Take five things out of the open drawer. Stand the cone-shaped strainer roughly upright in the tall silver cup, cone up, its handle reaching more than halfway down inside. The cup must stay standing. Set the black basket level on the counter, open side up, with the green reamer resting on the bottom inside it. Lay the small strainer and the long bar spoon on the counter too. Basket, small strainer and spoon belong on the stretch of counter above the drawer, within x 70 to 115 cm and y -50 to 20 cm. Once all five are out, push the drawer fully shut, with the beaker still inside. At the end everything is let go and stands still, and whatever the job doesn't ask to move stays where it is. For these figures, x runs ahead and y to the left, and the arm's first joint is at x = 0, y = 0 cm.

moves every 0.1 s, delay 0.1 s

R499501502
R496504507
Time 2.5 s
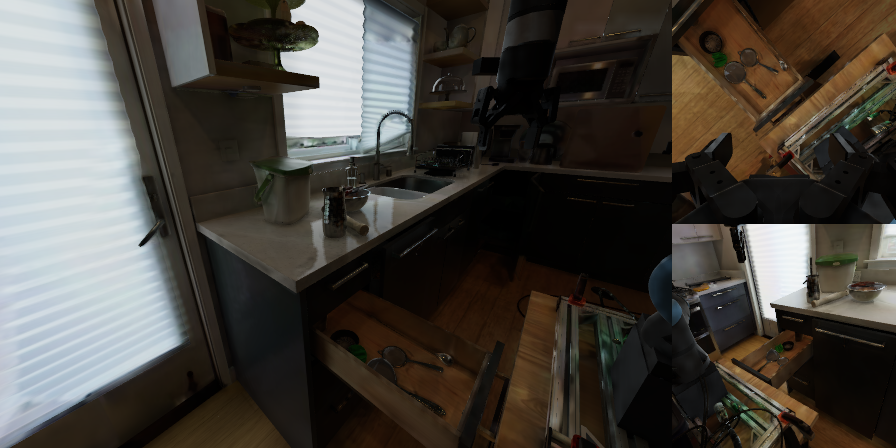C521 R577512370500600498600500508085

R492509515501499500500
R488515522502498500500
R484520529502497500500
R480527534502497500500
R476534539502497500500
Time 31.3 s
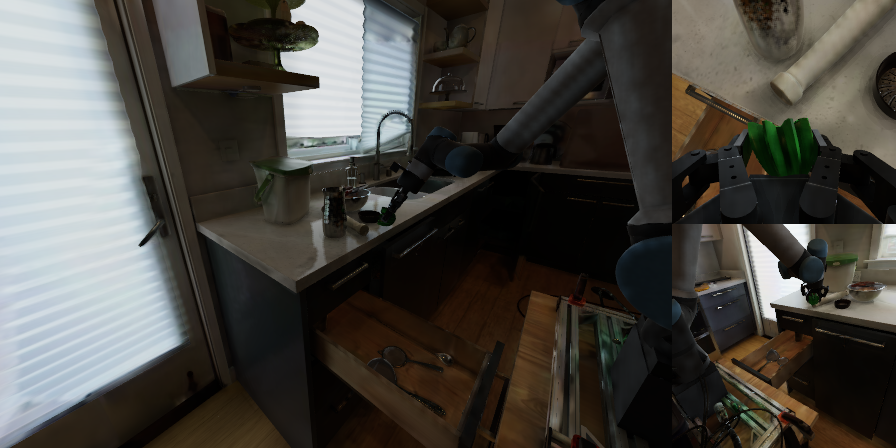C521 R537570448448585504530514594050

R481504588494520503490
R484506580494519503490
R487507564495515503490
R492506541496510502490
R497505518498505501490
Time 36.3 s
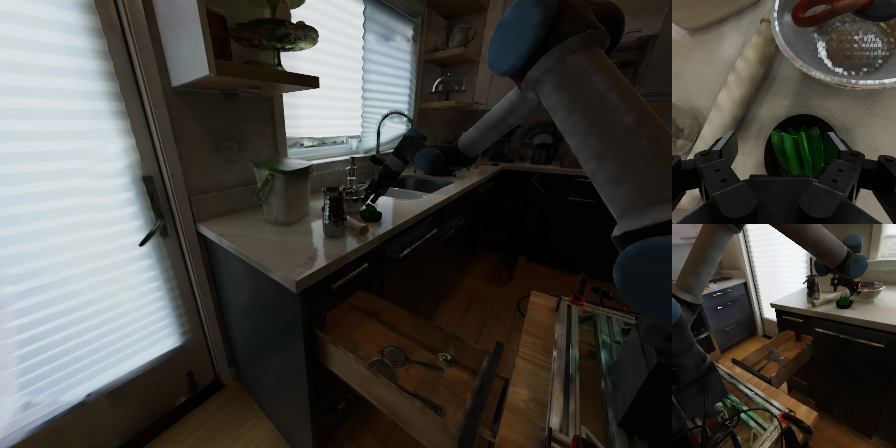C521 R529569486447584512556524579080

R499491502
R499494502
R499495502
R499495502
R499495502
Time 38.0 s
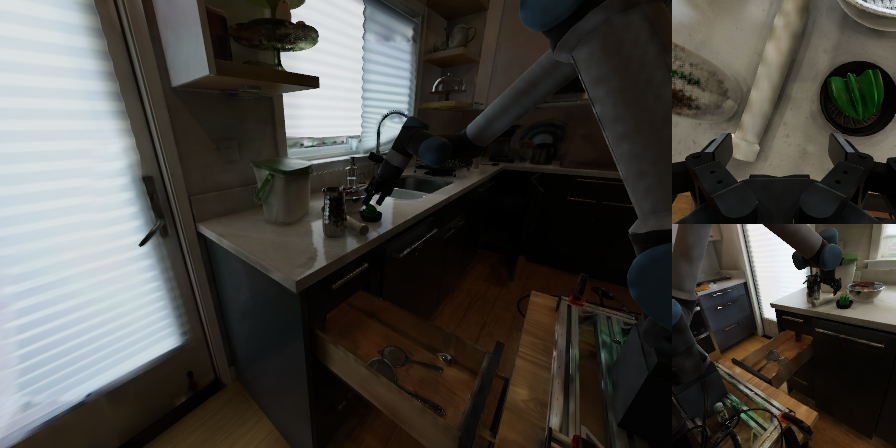C521 R530565458460591511566521572085

R518502427498508490500
R509501466499504495500
R502501491
hold
R500502499
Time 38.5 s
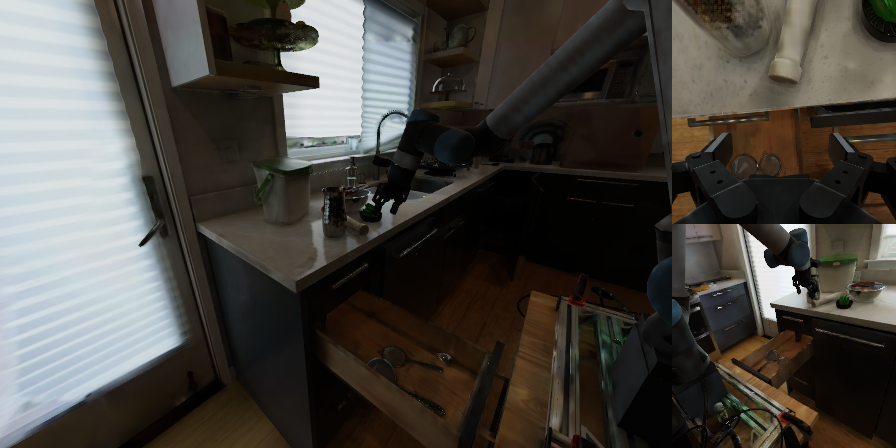C521 R535565435471595511574515565085

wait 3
R497512496499499499500
R488539484498498497500
R478576465497496493500
R473609443496494490500
R476629424495492487500
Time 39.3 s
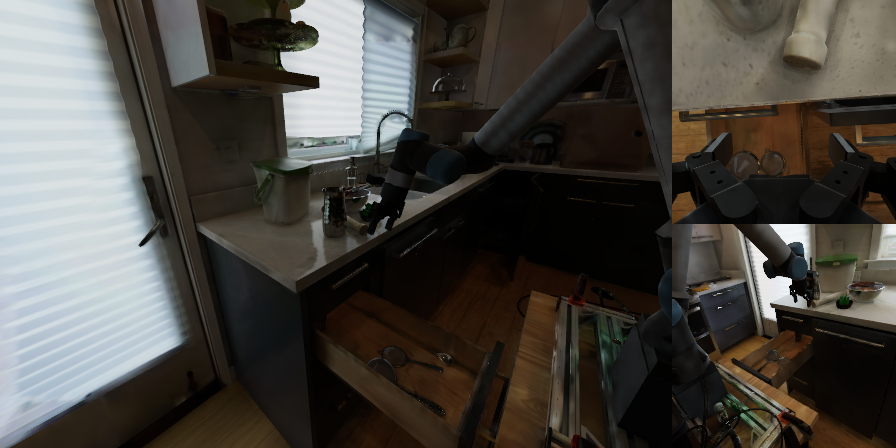C521 R528588424477597507572512568085

R487587446496494491500
R495586438497494490500
R504590428498494490500
R504579436499495491500
R511564444499495492500
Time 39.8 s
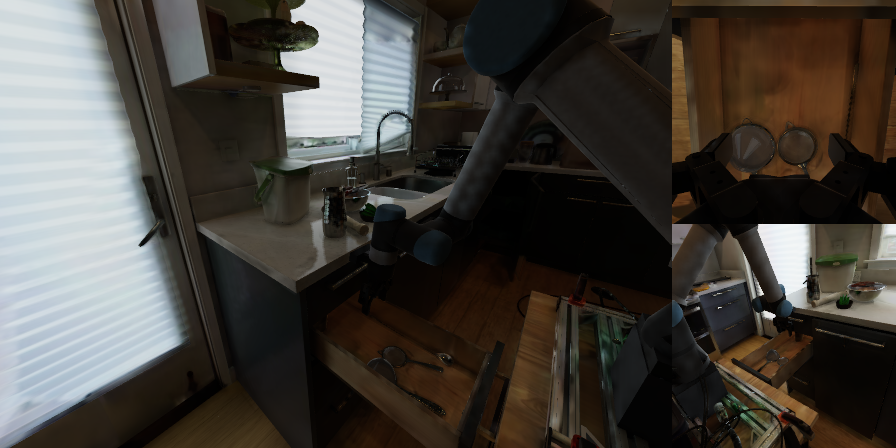C521 R524628396492600501567505574085

R513552450500495493500
R515553448499495493500
R508522477500498497500
R502506494
hold
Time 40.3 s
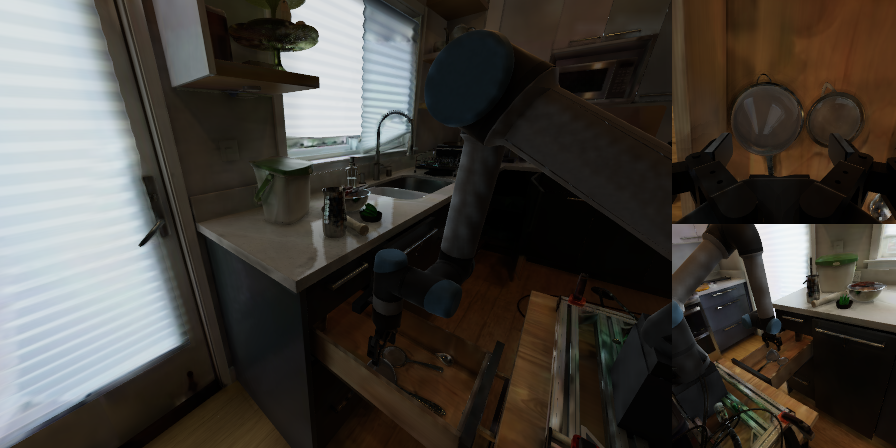C521 R528647378500600500563500578085

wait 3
R501506501
R501512501
R501517502
R500513502
R503509507
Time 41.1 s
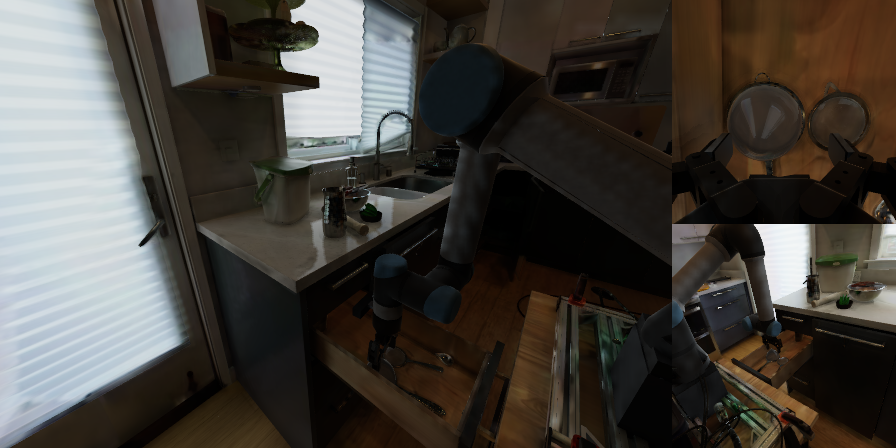C521 R528651378500600499563500578085

R507506511
R509506514
R509506513
R507505510
R506505509
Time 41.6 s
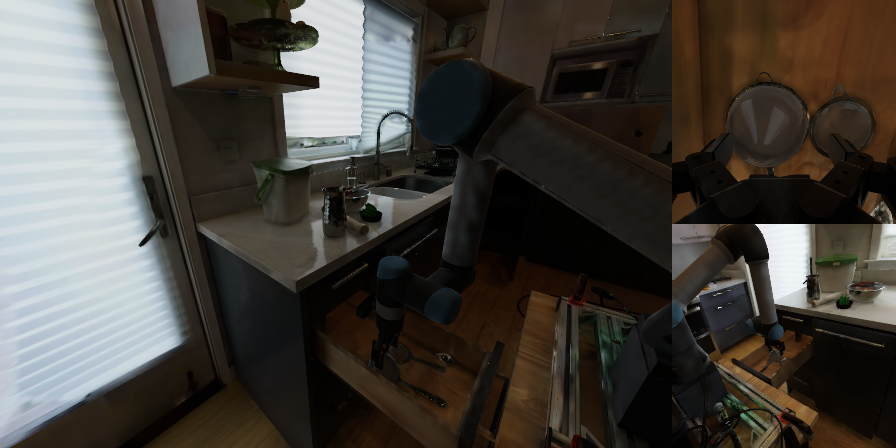C521 R532654382500600499563500578085

R504504508
R500506503
R496507497
R495506496
R496505497
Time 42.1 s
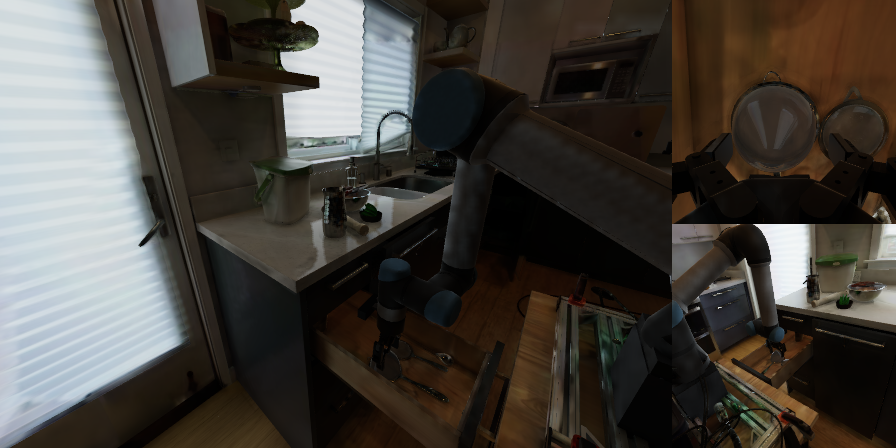C521 R532657383500600499563500578085

R496506497
R496508496
R497506498
R498505500
R498506500
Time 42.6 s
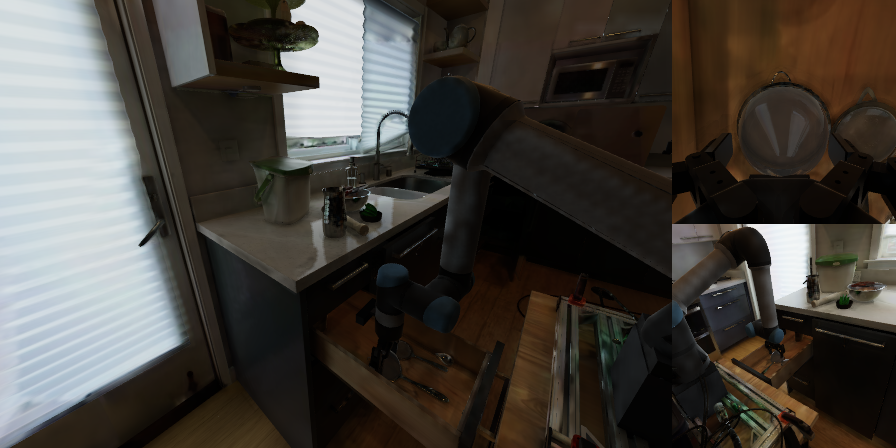C521 R531659381500600499563500578085

R498507500
R499505500
R499502501
R499501501
R499500501500501500475
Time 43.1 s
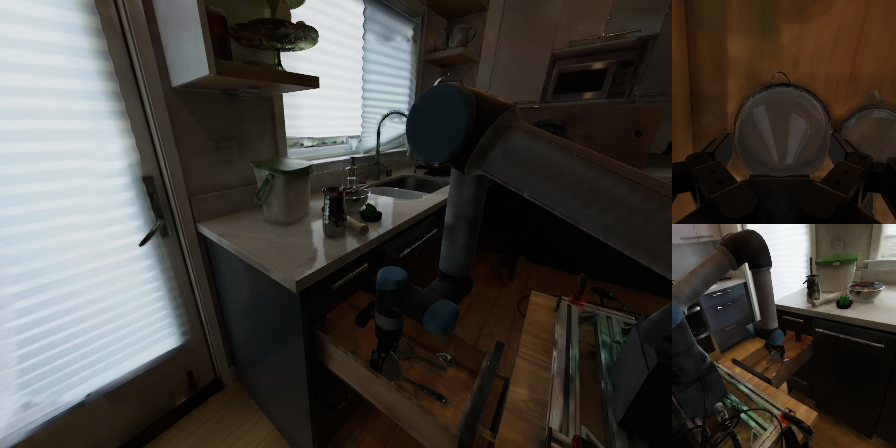C521 R531661381500600500563500578085

R500499500500501500475
R500497501500500500478
R500494500500500500479
R500493500500500500479
R500491500500500500479
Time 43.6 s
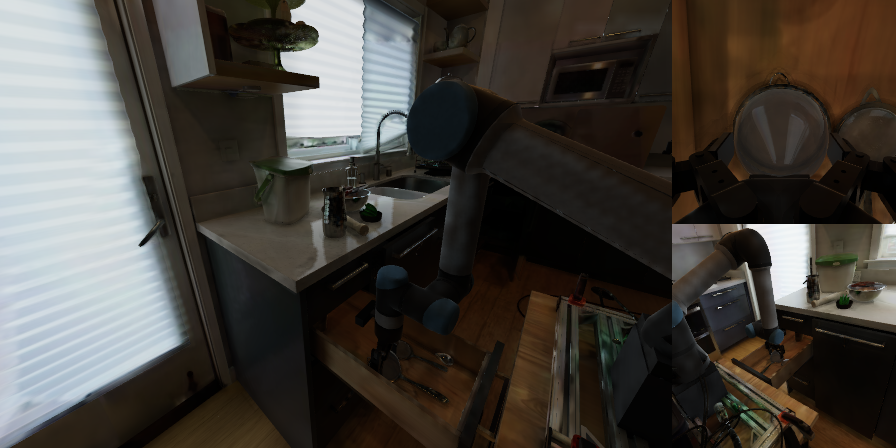C521 R531660381500600500563500577081

R500490501
R500487501
R499490501
R499495501
hold
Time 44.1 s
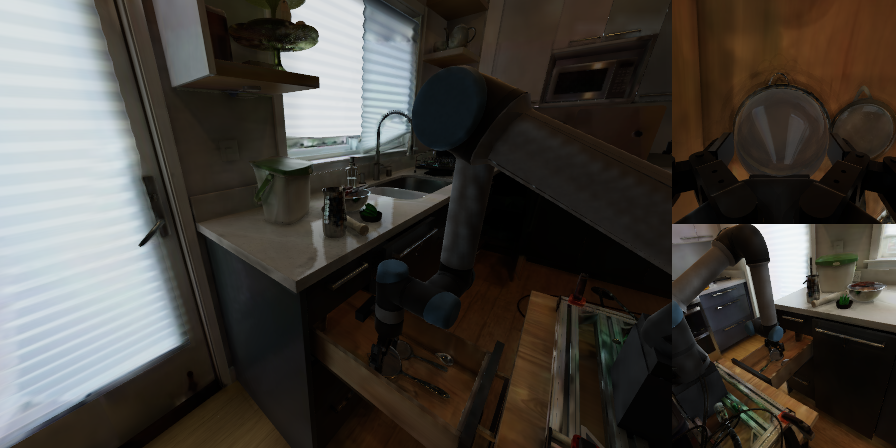C521 R531656381500600499563500578081

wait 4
R498495503501500501490
R494482509502501503490
R489463518504503507490
R484442527506504510490
R482424533509505513490
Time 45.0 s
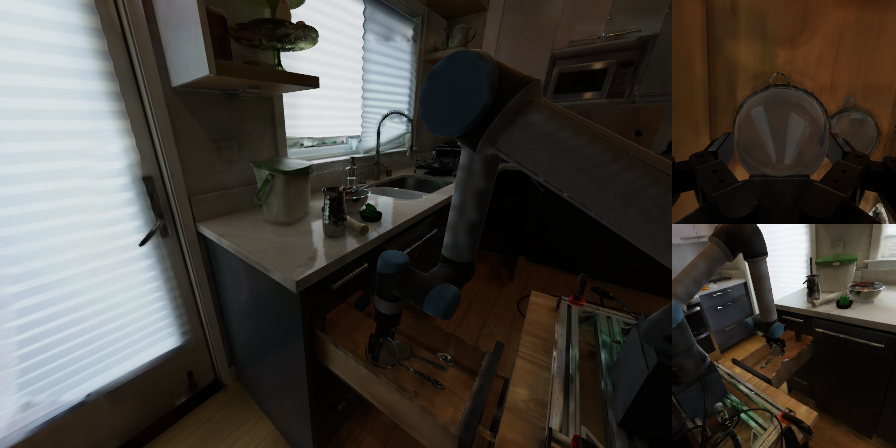C521 R528648385495600503565501576081

R482408536511505515490
R486396536512506517490
R491386533513505518490
R498380528514505519490
R504378521515505519490
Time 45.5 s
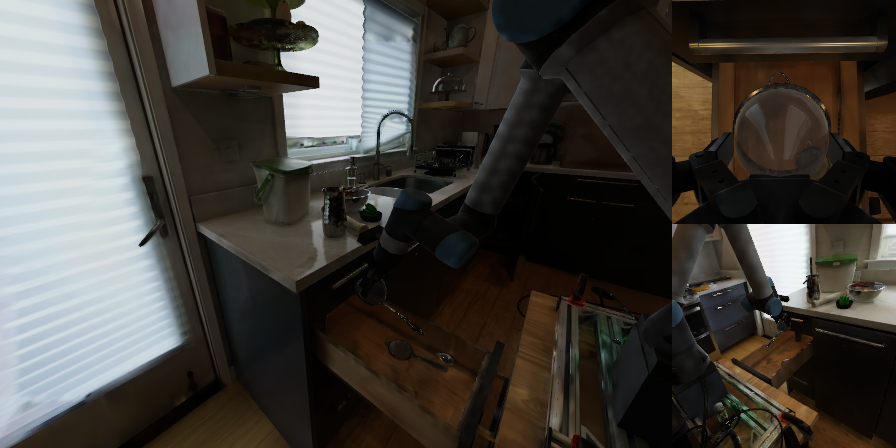C521 R522603400472594522570504571081

R510380514515505519490
R515385506515505518490
R519393499515504518490
R521404492515503516490
R522417488514502514490
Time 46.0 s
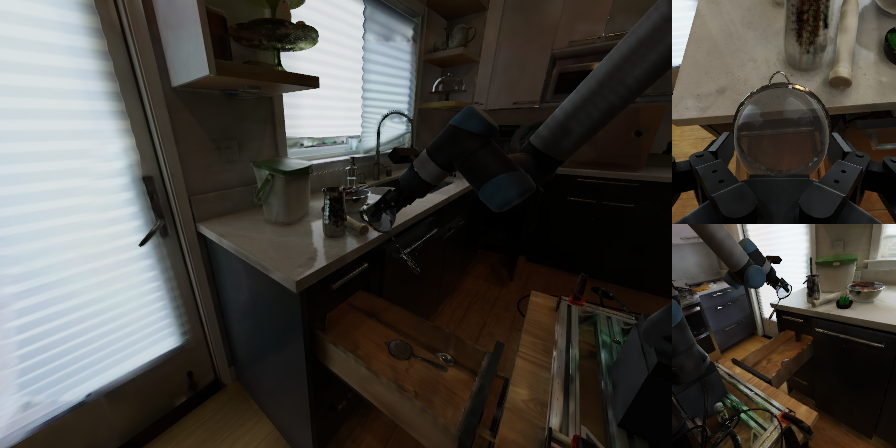C521 R527551405451574546573507568081

R521430486512502512490
R519445486510502510490
R514460488508501507490
R509477491505501504490
R504491496
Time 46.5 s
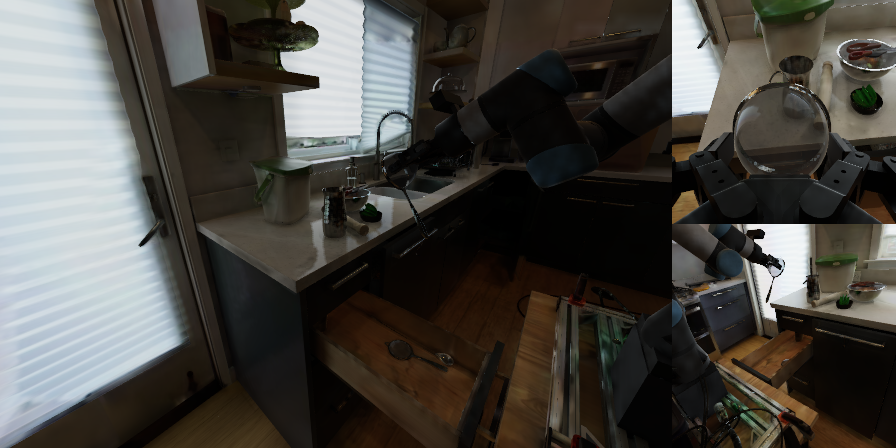C521 R535523399442556559574507567081

R501499499
hold
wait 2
R496496507501500502490
R484483525504500505490
R468467550509500510490
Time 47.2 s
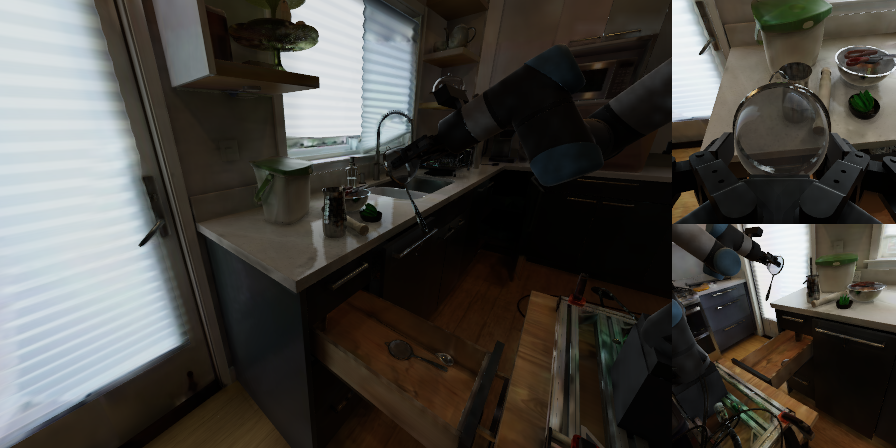C521 R535521400441554560574507567081

R454455570514500514490
R446454581518500518490
R446460581519499519490
R450472574518498519490
R458483560516497516490
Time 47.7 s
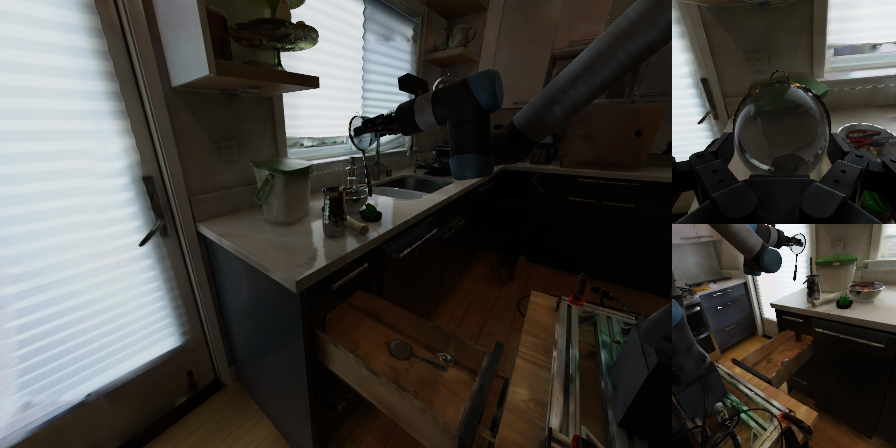C521 R515502432431522569572508569081

R468493544513498513490
R481498527509499508490
R492501512504500504490
R498501503
hold
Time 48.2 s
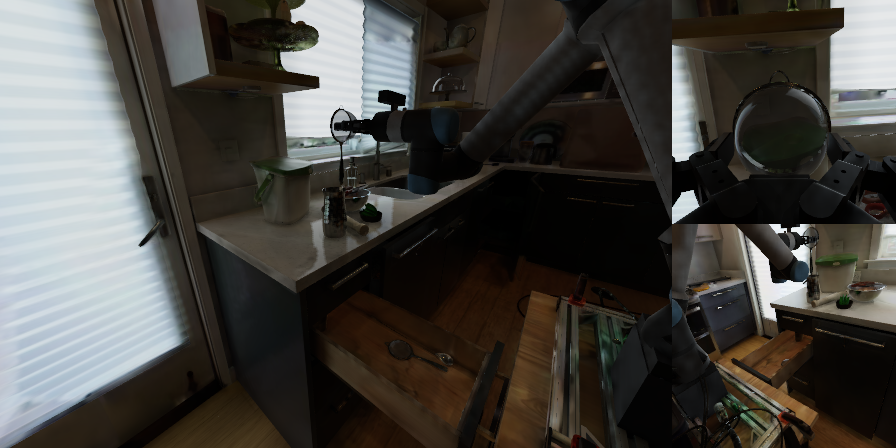C521 R505499447428500569569507572081

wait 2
R498512502
R496540506
R495575508
R496597505
R499595500
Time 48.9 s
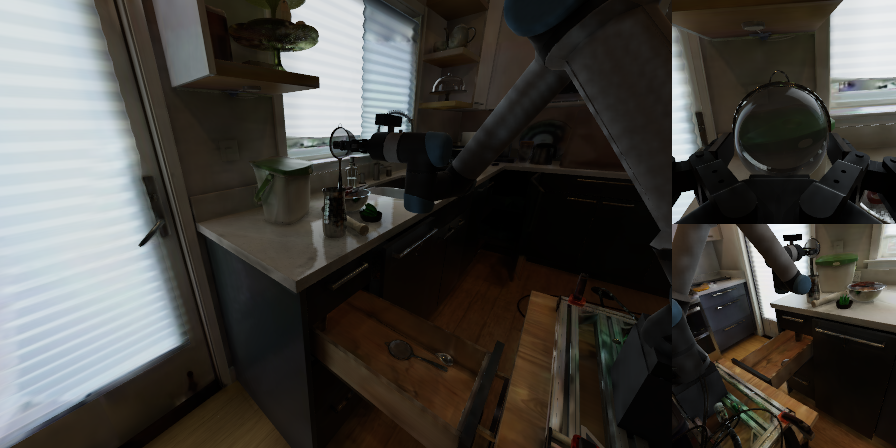C521 R503517449428500569569507572081

R501569497
R501533498
R500508500
hold
hold
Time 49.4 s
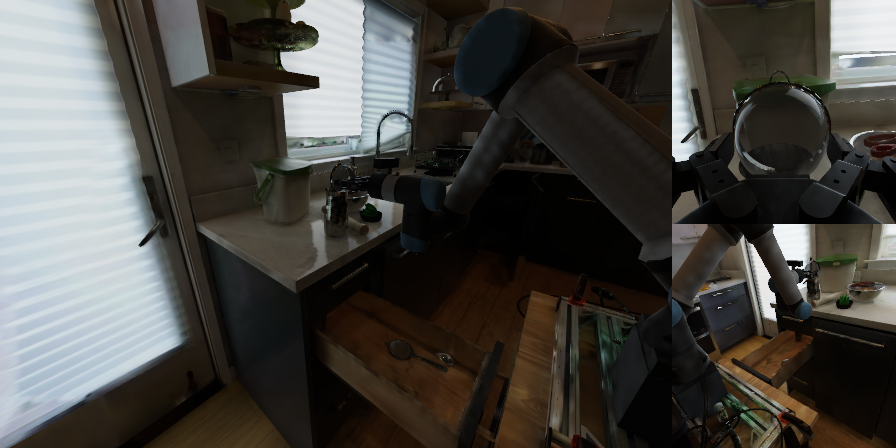C521 R504539449428500569569507572081

hold
hold
R500500500500500500514
R500501500
R501500499
R502500498
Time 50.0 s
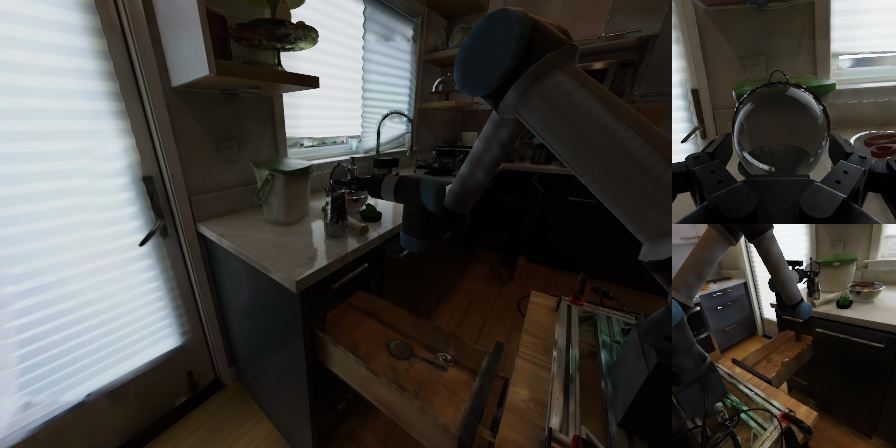C521 R504539449428500569569507572085

R504498496
R506496495
R508495494
R508495494
R506496495
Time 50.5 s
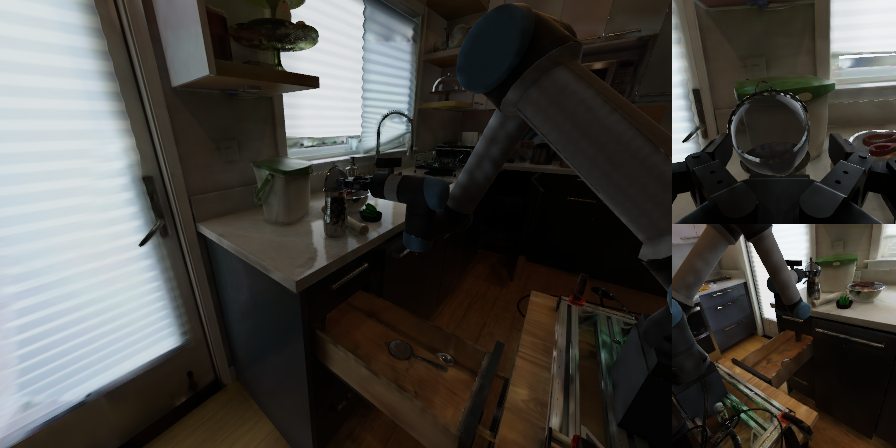C521 R505538447428500569569507572085

R505491496
R505486496
R506483495
R506483495
R505487497
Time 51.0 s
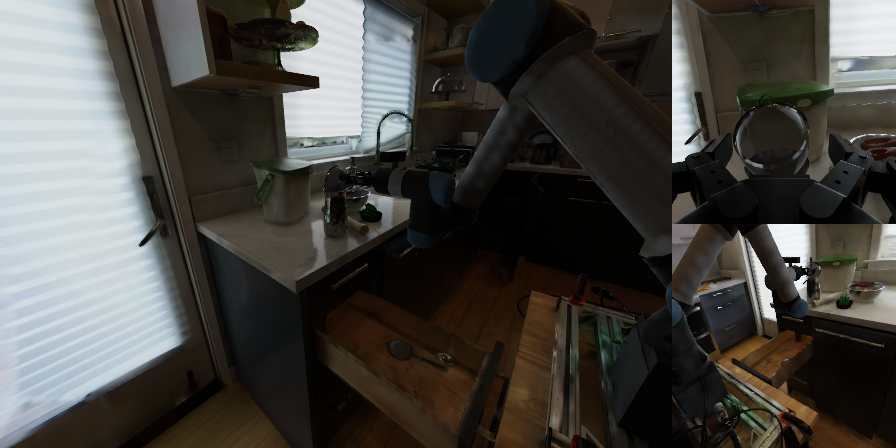C521 R507534445428500569569507572085

R504492498
R502498499
hold
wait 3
R503513499497500497500
R508549493487502490500
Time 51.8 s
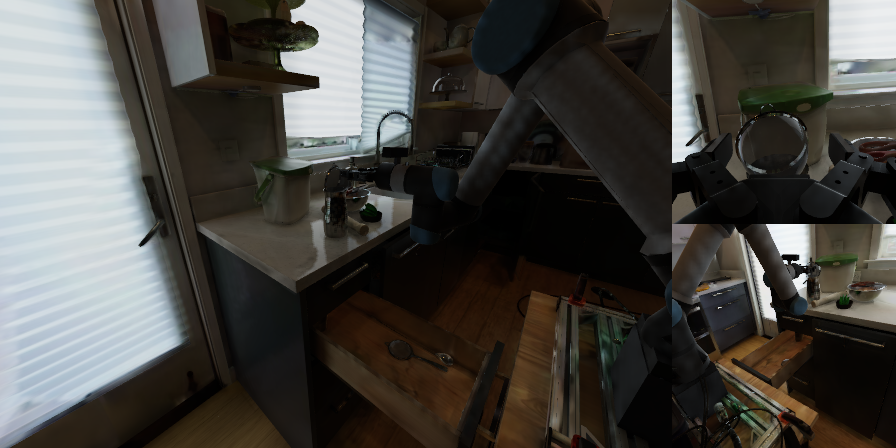C521 R508532444428501569569507572085

R519599480475503480500
R534642458464504470500
R526602466475502479500
R537607447473501476500
R551614425469500472500
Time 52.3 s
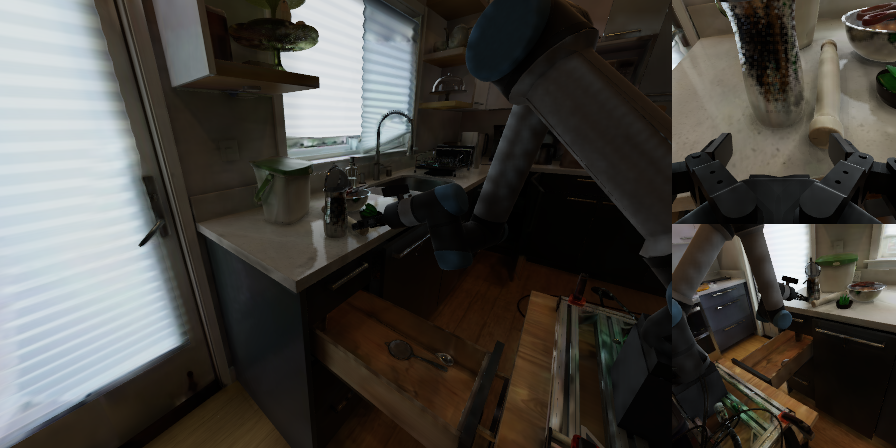C521 R518574432438547563575512565085

R547600431472499475500
R548578429475498478500
R547563430478497480500
R550562426478498480500
R524527464490499491500
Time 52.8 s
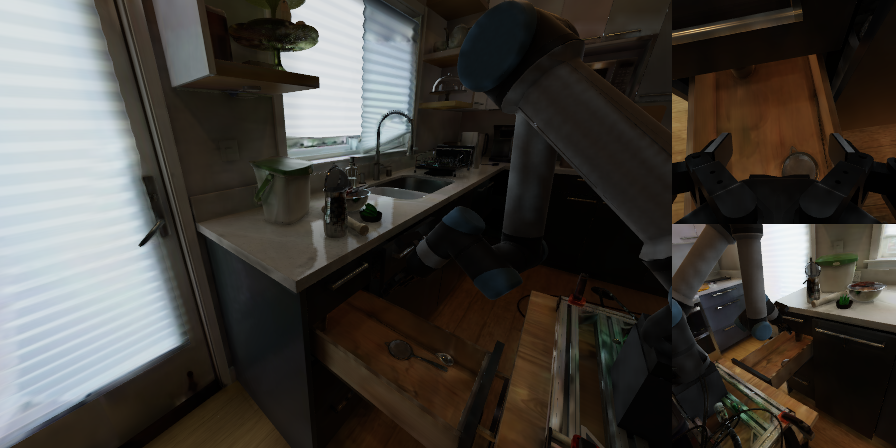C521 R542616396465589529578510562085

R506508490497499498500
R500502498
hold
hold
hold
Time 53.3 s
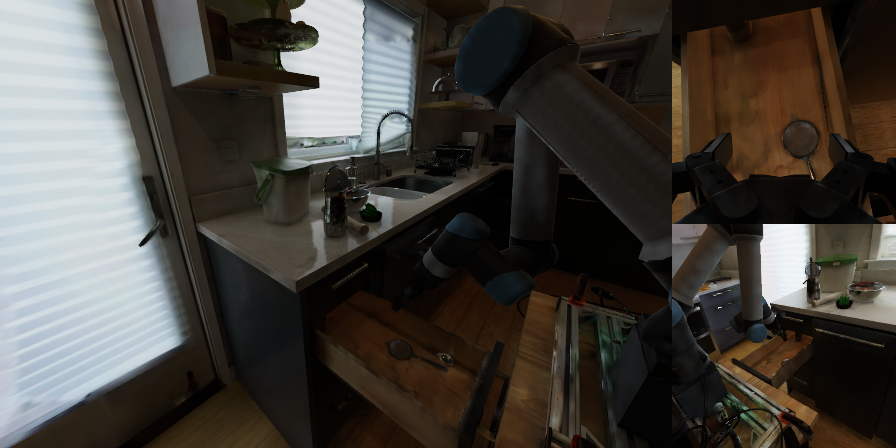C521 R543618393466590527578511562085

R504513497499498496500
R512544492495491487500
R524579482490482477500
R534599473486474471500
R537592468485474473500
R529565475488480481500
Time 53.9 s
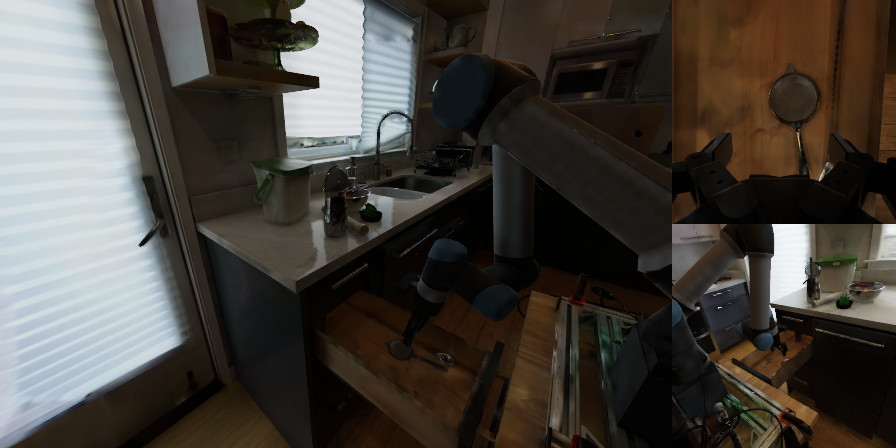C521 R552645386489599509563500578085

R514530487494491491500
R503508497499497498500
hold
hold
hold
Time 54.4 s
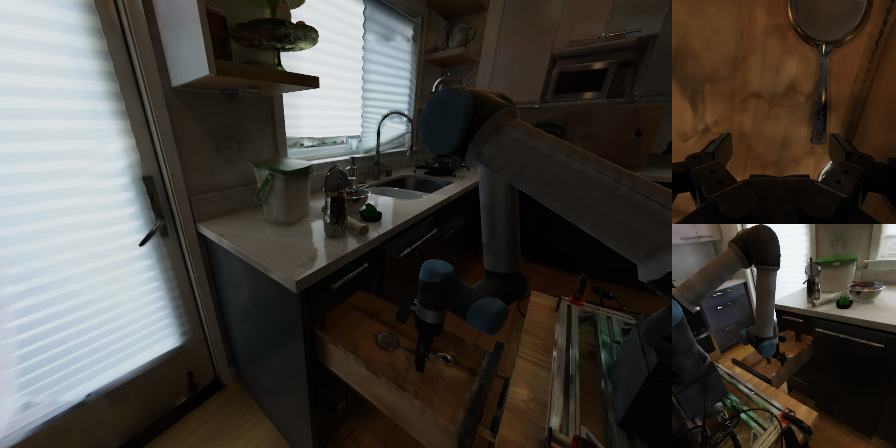C521 R558657381500600500553500585085

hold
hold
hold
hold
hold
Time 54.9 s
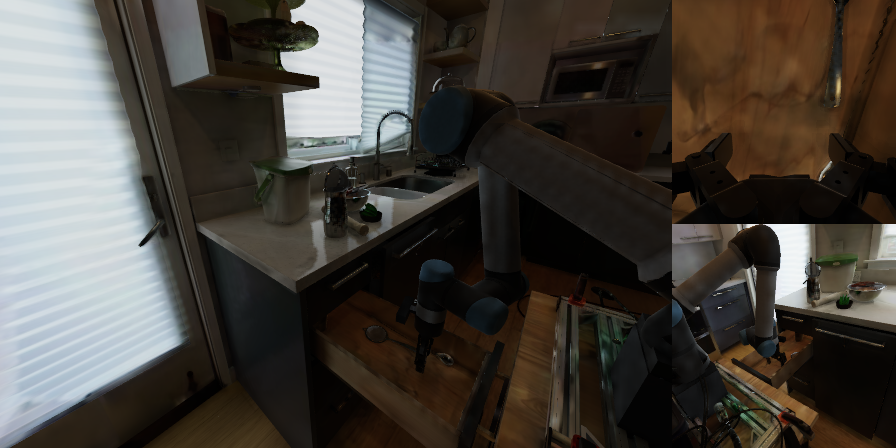C521 R558657381500600500552500585085

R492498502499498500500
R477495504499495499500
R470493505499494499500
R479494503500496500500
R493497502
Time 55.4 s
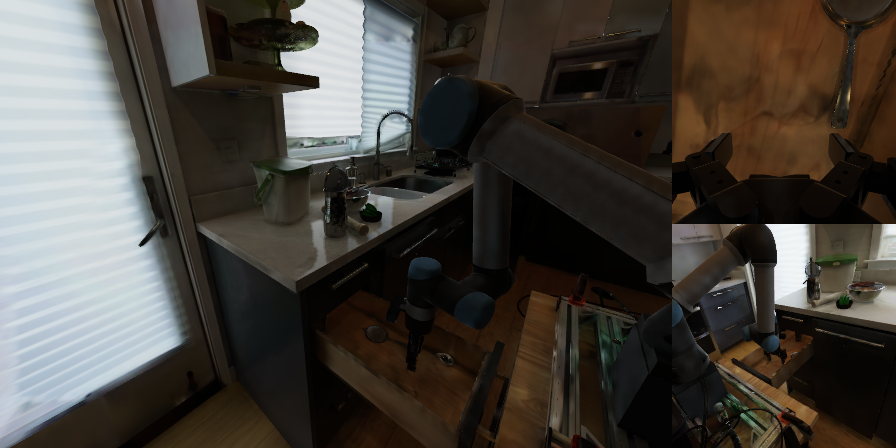C521 R551656382501600499548501588085

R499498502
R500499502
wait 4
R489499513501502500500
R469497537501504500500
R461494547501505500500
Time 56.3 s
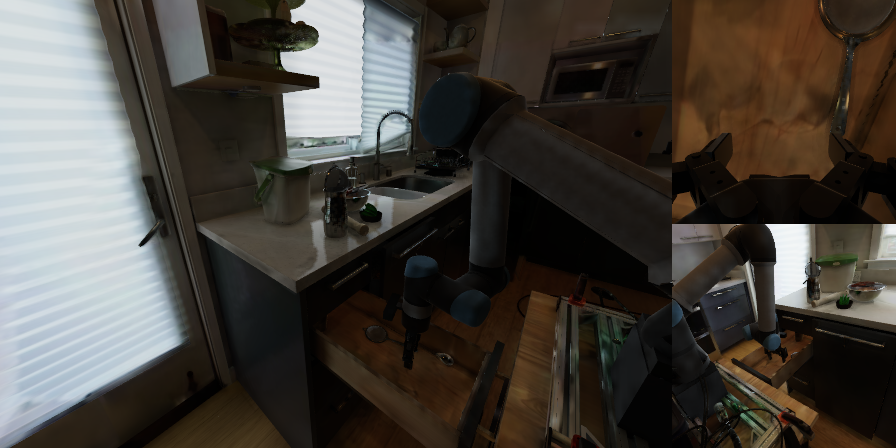C521 R548655385501600499549500587085

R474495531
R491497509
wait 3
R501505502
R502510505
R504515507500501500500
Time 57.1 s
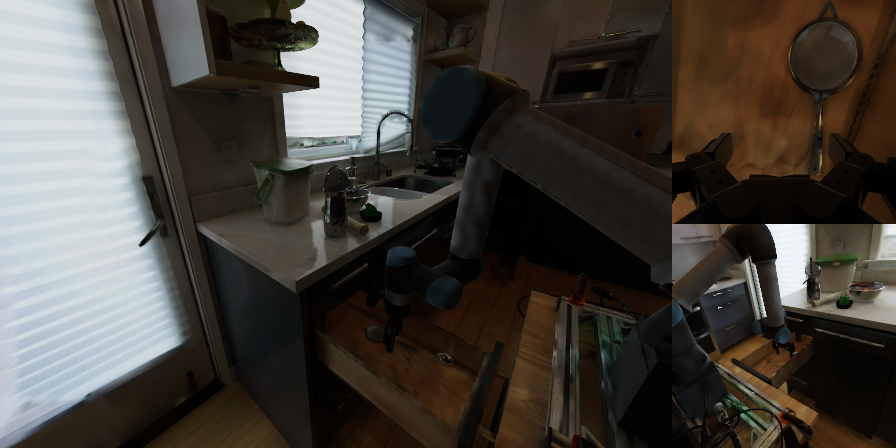C521 R540655395500600500552500586085

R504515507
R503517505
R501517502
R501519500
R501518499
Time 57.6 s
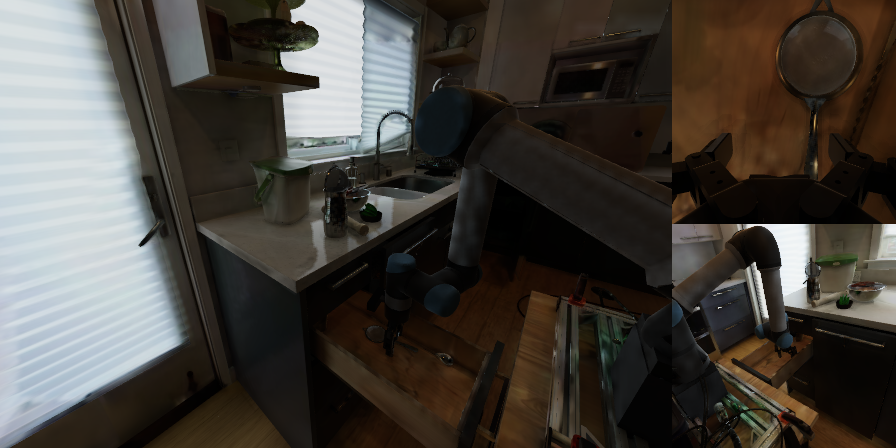C521 R541661398500600500552500585085

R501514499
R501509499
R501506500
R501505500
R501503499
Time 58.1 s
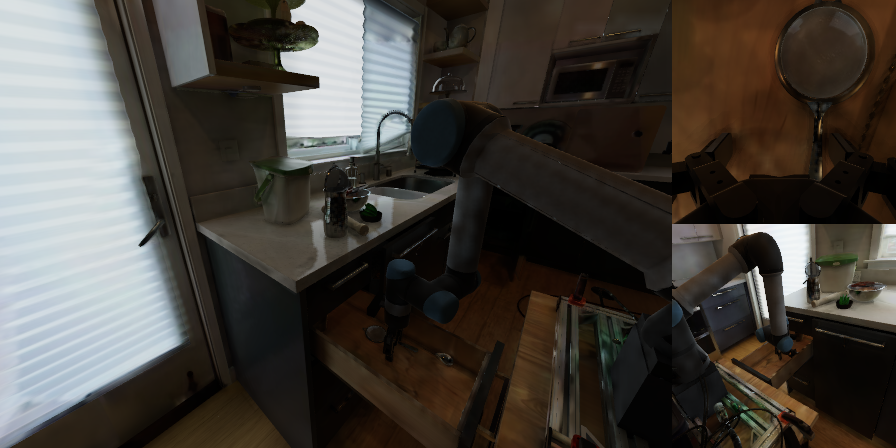C521 R541665398500600500552500585085

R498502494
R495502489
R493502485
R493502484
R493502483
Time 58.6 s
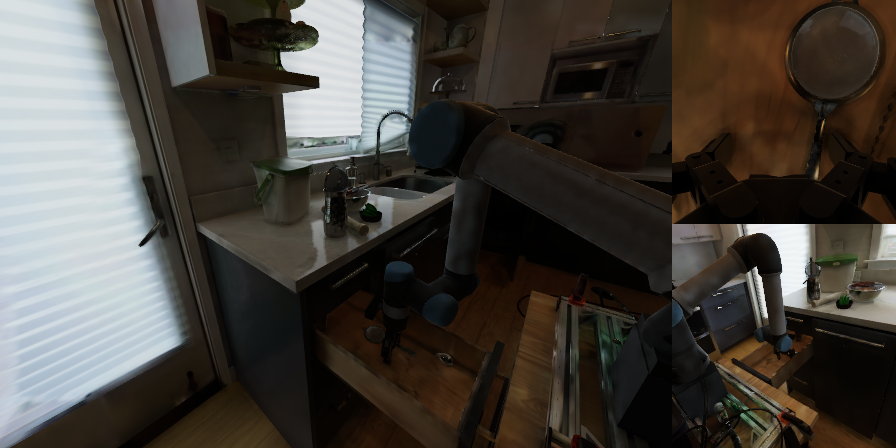C521 R539666395500600500552500585085

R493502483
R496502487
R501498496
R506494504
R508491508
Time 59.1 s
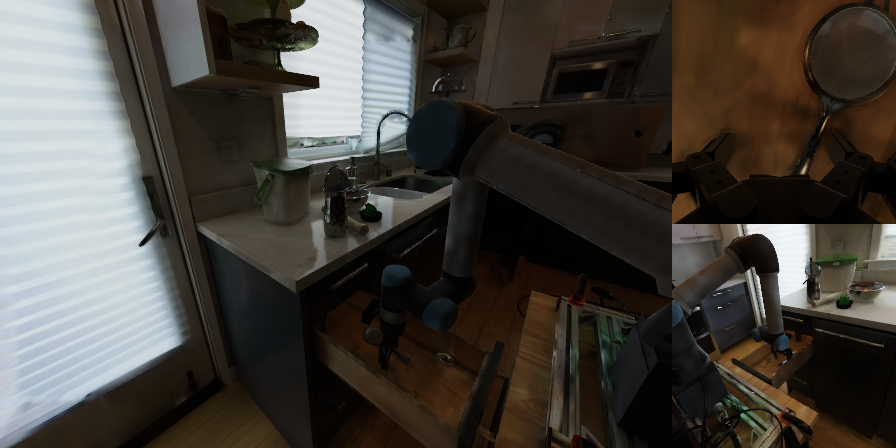C521 R536665391500600500552500585085

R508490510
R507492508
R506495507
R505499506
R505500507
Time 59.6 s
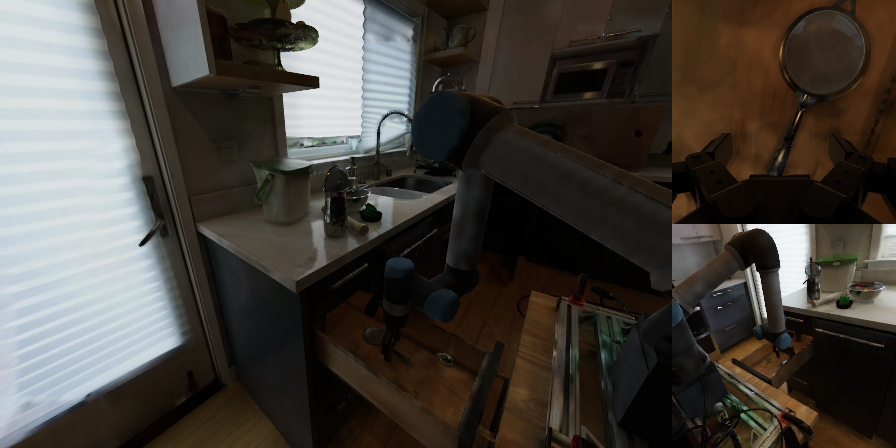C521 R539662395500600500552500585085

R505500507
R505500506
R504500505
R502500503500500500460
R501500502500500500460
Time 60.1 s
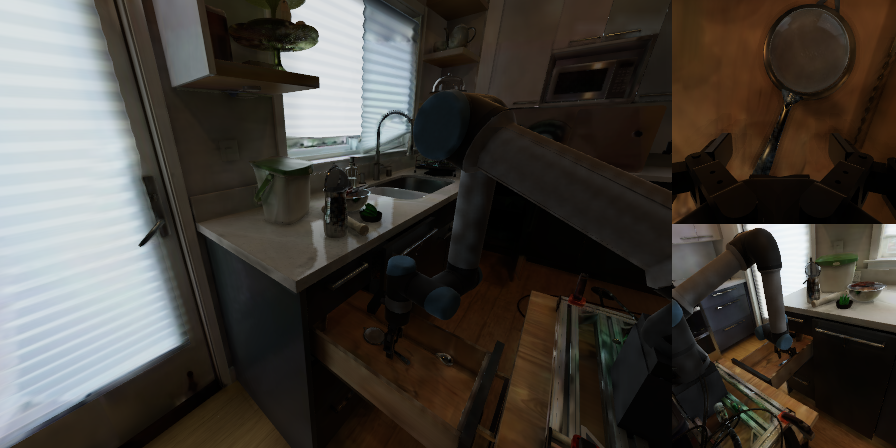C521 R541662397500600500552500585084

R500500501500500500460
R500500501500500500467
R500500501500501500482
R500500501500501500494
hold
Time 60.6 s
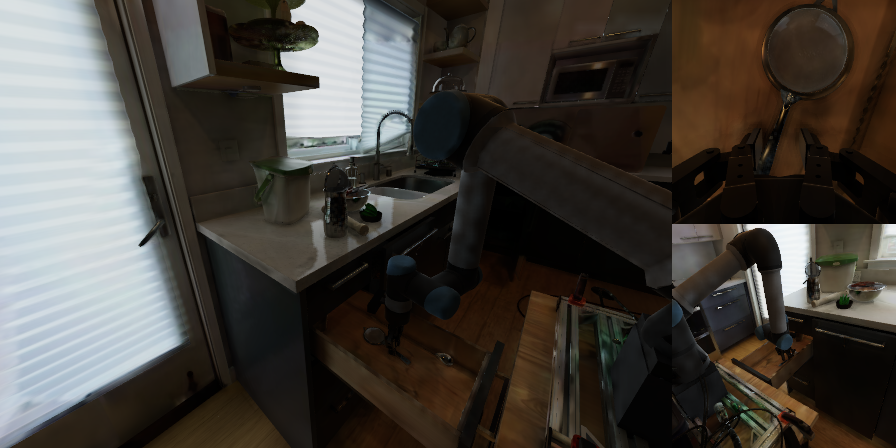C521 R541662397500600500553500585035

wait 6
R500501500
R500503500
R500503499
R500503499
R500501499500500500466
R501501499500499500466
